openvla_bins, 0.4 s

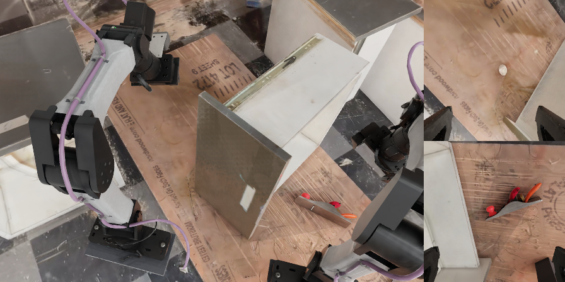R 387 50 782, -3 35 94, 57 77 -27, 90. L -124 -161 833, 22 10 97, 98 3 -22, 67. Camera 991, 0 -52 -86

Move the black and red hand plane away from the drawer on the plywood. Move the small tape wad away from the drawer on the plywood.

133 163 174 107 139 201 255 152 157 197 91 122 120 189
